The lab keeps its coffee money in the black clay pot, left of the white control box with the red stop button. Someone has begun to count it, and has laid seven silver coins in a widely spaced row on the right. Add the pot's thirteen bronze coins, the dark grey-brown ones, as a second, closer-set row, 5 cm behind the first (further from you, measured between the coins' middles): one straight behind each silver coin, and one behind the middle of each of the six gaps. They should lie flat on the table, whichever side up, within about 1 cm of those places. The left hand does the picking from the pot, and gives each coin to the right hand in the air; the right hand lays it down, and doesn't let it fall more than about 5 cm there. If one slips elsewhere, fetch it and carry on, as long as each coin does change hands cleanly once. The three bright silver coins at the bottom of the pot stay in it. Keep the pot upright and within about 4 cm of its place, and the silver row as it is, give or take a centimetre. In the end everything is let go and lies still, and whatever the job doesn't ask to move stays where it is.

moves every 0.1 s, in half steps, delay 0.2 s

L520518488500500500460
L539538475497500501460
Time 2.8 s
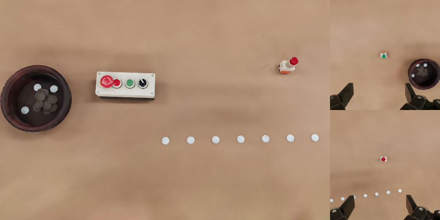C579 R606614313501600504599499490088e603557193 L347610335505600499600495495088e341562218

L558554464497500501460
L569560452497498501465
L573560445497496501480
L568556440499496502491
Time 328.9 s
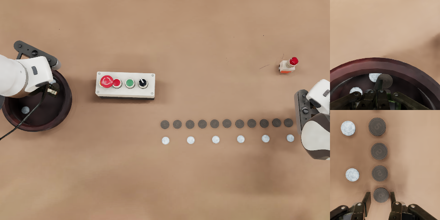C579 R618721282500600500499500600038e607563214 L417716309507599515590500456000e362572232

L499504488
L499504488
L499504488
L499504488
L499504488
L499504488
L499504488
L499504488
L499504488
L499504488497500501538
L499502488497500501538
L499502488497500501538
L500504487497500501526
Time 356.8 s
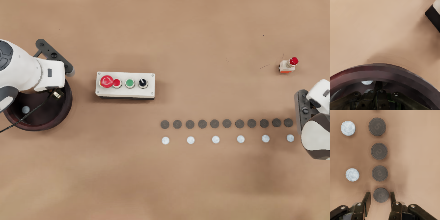C579 R618721282500600500499500600038e607563214 L419716308498600508574507433000e363574234

L472518461489502499500
L472518461489502499500
L472518461489502499500
L472518461489502499500
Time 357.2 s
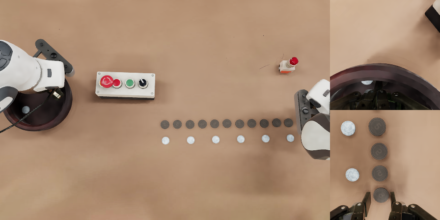C579 R618721282500600500499500600038e607563214 L420716308498600508574507434000e363574234

L472518461489502499500
L472518461489502499500
L472518461489502499500
L500500500500500500500
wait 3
L499502497
L497502496
L496502494
L493502492
L492502489
L491502487
L488502485
L487502482
L484502479
L482502478
L482502478
L482502478
L482502478
L482502478
L482502478
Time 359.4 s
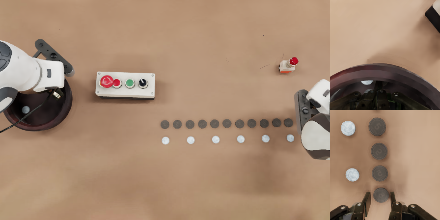C579 R618721282500600500499500600038e607563214 L420716308498600508574507434000e363574234

L482502478
L482502478
L482502478
L482502478
L482502478
L482502478
L482502478
L482502478
L482502478
L482500478
L482500478
L482500478
L482500478
L482500478
L482500478
L482500478
L482500478
L482500478
L482500478
L482500478
L482500478
L482500478
L482500478
L482500478
L482500478
L482498478
L482498478
L482498478
L482496478
L482496478
L482496478
L482496478
L482496478
L482496478
L482496478
L482496478
L482496478
L482496478
L482496478
L482496478
L482496478
L482496478
L482496478
L482496478
L482494478
L481494475
L481492475
L479492474
L479490474
L479490471
L479488471
L479488471
L478488473
L478488473
L478488473
L479488474
L483488480
L489486490
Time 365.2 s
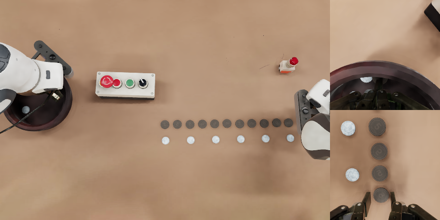C579 R618721282500600500499500600038e607563214 L418716306498600508574507433000e362573233

L498486504
L504488509
L509492509
L509498504
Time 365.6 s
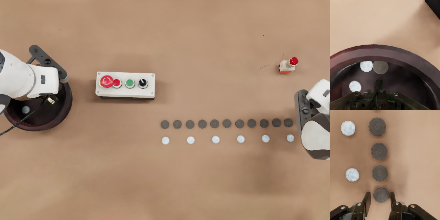C579 R618721282500600500499500600038e607563214 L416715304497600508574507434000e361571231

L510502503
L508504502
L508504502
L507504504
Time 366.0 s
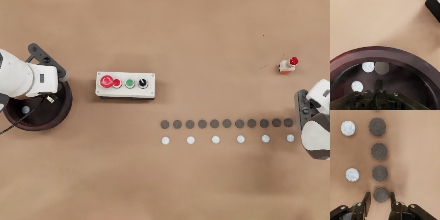C579 R618721282500600500499500600038e607563214 L416714305498600508574507434000e361571231

L505504503
L504504504
L503504504
L504506502
L502506501
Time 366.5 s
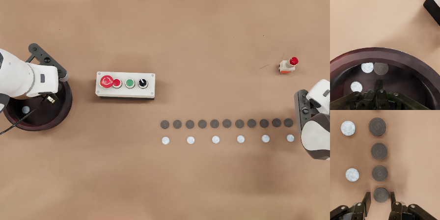C579 R618721282500600500499500600038e607563214 L417714305498600508574507434000e361571231

L502506501
hold
hold
hold
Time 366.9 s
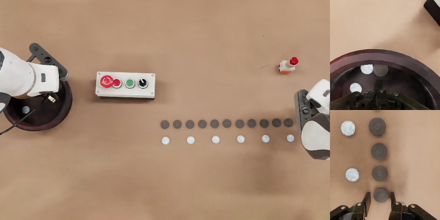C579 R618721282500600500499500600038e607563214 L417715305498600508575507434000e361571231

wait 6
L502498505
L505498512
L506500514
L508502515
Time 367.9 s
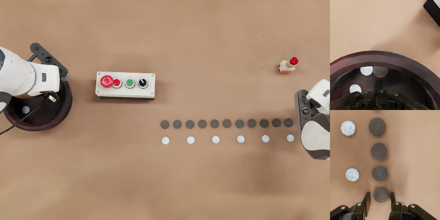C579 R618721282500600500499500600038e607563214 L417715306498600508574507433000e362572232

L510506516
L511508519
L509508513
L506510510
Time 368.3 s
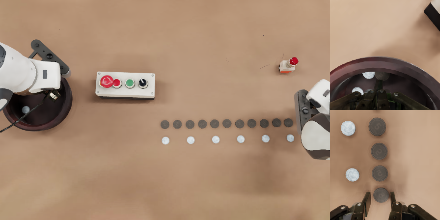C579 R618721282500600500499500600038e607563214 L418714308498600508574507433000e362572232

L504512504
L504510502
L502508501
L501504503
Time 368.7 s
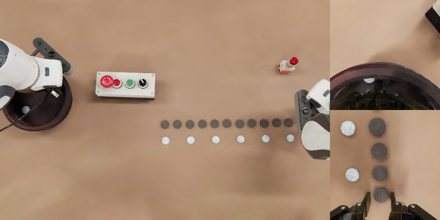C579 R618721282500600500499500600038e607563214 L419715309498600508574506433000e362573234

L501504503
L501504503
hold
hold
hold
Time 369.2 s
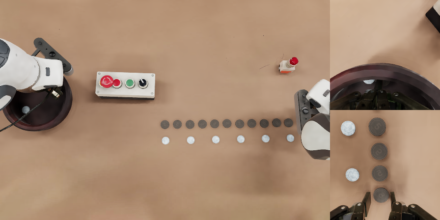C579 R618721282500600500499500600038e607563214 L419716309498600508574506434000e363574234

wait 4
L498500499
L497500496
L496500496
L495500493
L493500492
L492500489
L488500487
L488500485
L486500484
L485500481
L483498480
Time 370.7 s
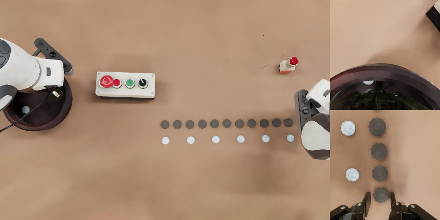C579 R618721282500600500499500600038e607563214 L419716309498600507574506434000e363574234

L483498480
L485498481
L485498481
L485498481
L484498483
L488498487
L493498496
L498498504
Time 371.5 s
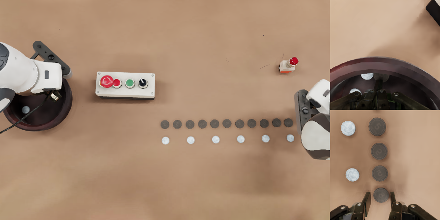C579 R618721282500600500499500600038e607563214 L417716306498600507574506433000e362573233

L504494509
L506494510
L506496510
L505496507
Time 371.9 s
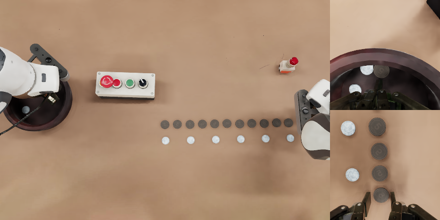C579 R618721282500600500499500600038e607563214 L416716305498600507574506433000e362572232

L505498507
L504500506
L504500506
L504500504
L503502504
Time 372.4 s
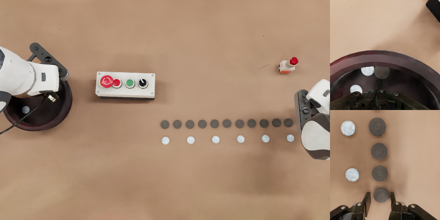C579 R618721282500600500499500600038e607563214 L417716306498600508574506433000e362572232

L502504501
L500504500
L500504500
L500504500
L500504500
L500504500
L500504500
L500504500
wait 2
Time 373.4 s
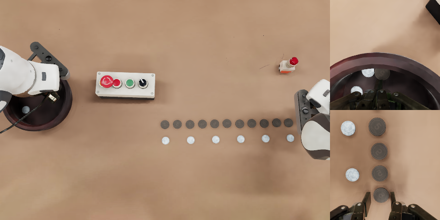C579 R618721282500600500499500600038e607563214 L417716306498600508574507433000e362572232

hold
hold
hold
hold
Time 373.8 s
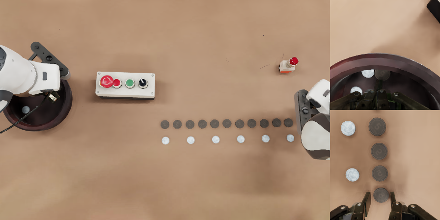C579 R618721282500600500499500600038e607563214 L417716306498600508574507433000e362573233

L506498501496504498500
L511496505492508498500
L513496504492508498500
L517496506489510495500
L520498505486510493500
L516500504484510492500
L513504502487508491500
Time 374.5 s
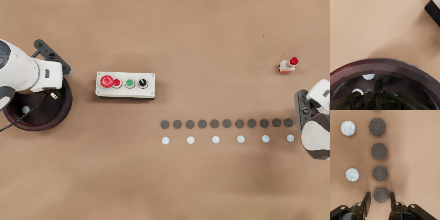C579 R618721282500600500499500600038e607563214 L418715308496600506572506431000e362573234

L511506501491504491500
L509508496493502492500
L510506494493502492500
L510504494493502492500
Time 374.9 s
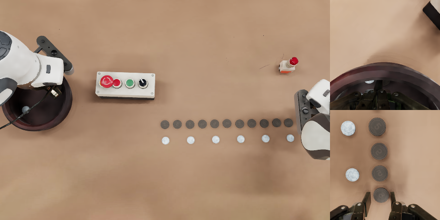C579 R618721282500600500499500600038e607563214 L419716309497600503571504429000e362575235

L510504494495502493500
L510504494495502493500
L510504494495502493500
L510502494495502493500
L509502496495502493500
L509502496495502493500
L509502496495502493500
L509502496495502493500
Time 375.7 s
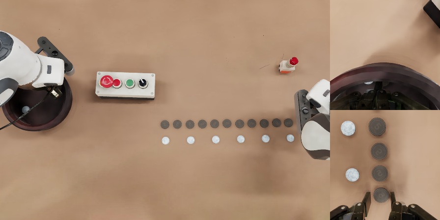C579 R618721282500600500499500600038e607563214 L419716308497600502571504429000e362575236

L505502498496502494500
hold
hold
hold
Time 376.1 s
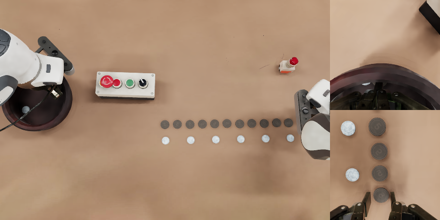C579 R618721282500600500499500600038e607563214 L420716308500600500570500429000e361575236

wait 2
L501502498
L503502495500502500500
L504502491500504500500
L506502487500506500500
L507502486
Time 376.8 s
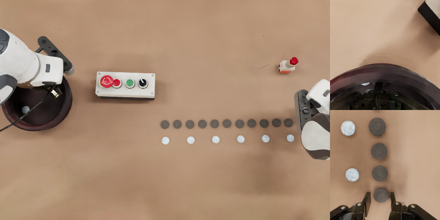C579 R618721282500600500499500600038e607563214 L420716308500600499570499428000e361575237

L506502483502504501500
L507502481502504501500
L506502479502506501500
L505502478502506501500
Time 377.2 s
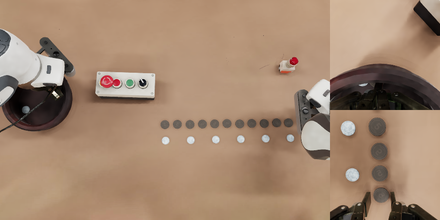C579 R618721282500600500499500600038e607563214 L421716307500600499568499426000e361575237

L503502477
L500502478
L498500481
L498500481
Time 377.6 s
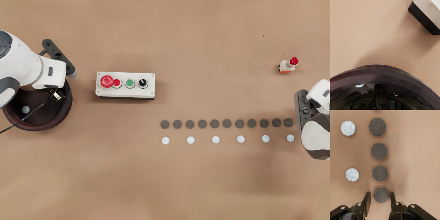C579 R618721282500600500499500600038e607563214 L422716306501600499566499425000e361575236

L498500481
L498500481
L498500481
L498500481
L498500481
L498500481
L498500481
L498500481
L498500481
L498500481
L497492487
L496484494
L496472491
L494460490
L490458488502516501500
L488460485502528501500
L480466481501538503500
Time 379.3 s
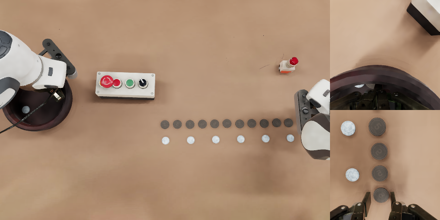C579 R618721282500600500499500600038e607563214 L423715306501600500564499423000e361575236

L475472478500540504500
L471478477500542504500
L471480477502544505500
L471484477502546505500
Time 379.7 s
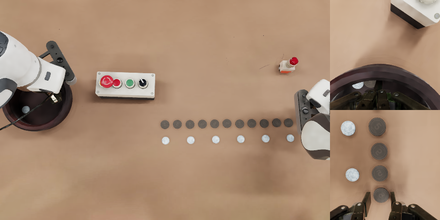C579 R618721282500600500499500600038e607563214 L423713305502600499549498413000e360574235

L471486477504546504500
L474484485504532504500
L475486487506530505500
L477486488506532505500
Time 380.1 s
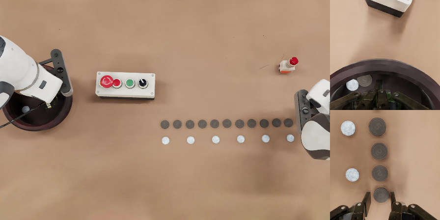C579 R618721282500600500499500600038e607563214 L422714301503600497529497404000e358573234

L479488489507530504500
L479486492507520504500
L479484498509512504500
L478482500508506506500
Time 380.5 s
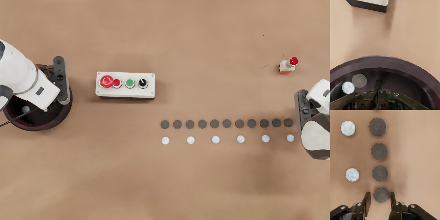C579 R618721282500600500499500600038e607563214 L422715299502600496515496401000e358572234

L479480501508504506500
L481480502507502504500
L481480502507502504500
L481482502507500504500
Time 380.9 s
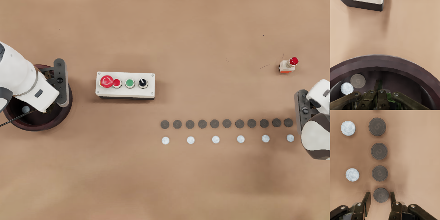C579 R618721282500600500499500600038e607563214 L421715299502600497511497401000e357572234

L487486500
L494494499
hold
L504504500
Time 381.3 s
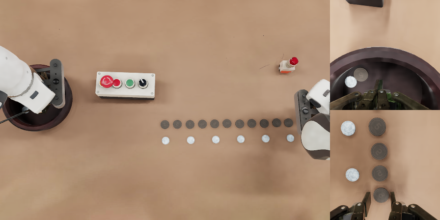C579 R618721282500600500499500600038e607563214 L419712299500600500510500400000e356570232

L504506502
L505506503
L505506503
L505506503
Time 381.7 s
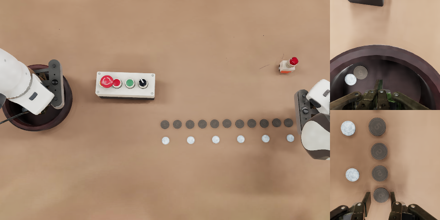C579 R618721282500600500499500600038e607563214 L419712299500600501511501401000e356570231

L504506502
L504506502
L504504502
L504504502
L503502504
L503500504
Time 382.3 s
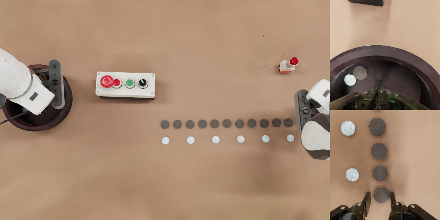C579 R618721282500600500499500600038e607563214 L419712299500600500511500401000e356570231

L502498505
L502498505
L503498504
hold
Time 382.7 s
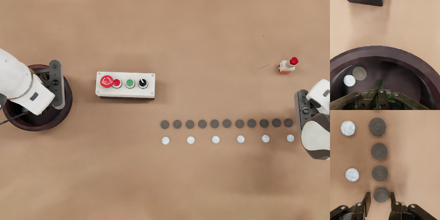C579 R618721282500600500499500600038e607563214 L419713299500600500511500401000e356570231

hold
hold
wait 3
L498504499499502502540
L499508502499502502540
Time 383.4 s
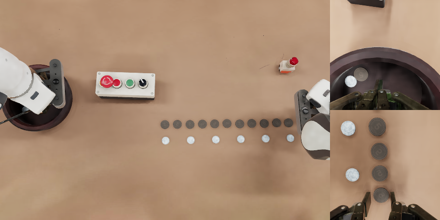C579 R618721282500600500499500600038e607563214 L419712299501600501511501401000e357570232

L499512502497502501540
L498514504497500501534
L496514503497500501522
L496514503499500502510
